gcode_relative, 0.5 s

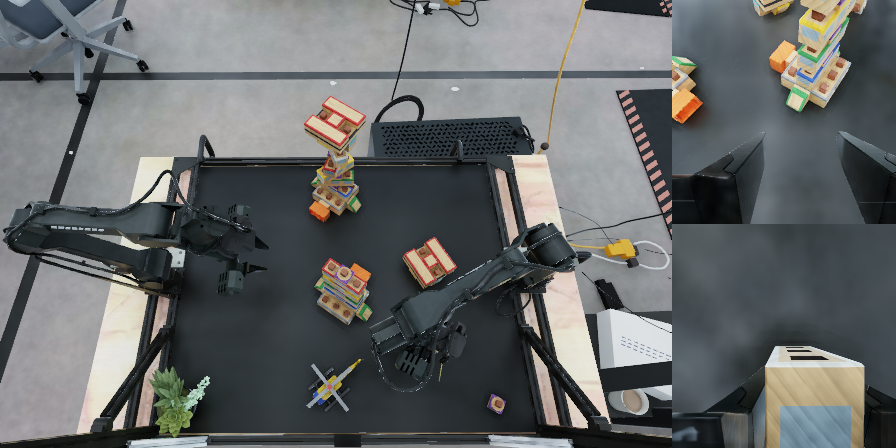R -169 -197 49, -17 -28 -94, -86 51 0, 31. L -4 180 190, -1 -70 -72, -100 1 0, 45. Camera -295 17 1010, 41 0 -91, 0 -100 0

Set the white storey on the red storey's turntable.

T1 G91 G1 X-0.6 Y-0.7 Z39.7 A0.0 B-0.1 C-0.1 S0.3
T2 G91 G1 X0.0 Y0.0 Z0.0 A0.0 B0.0 C0.0 S45.9
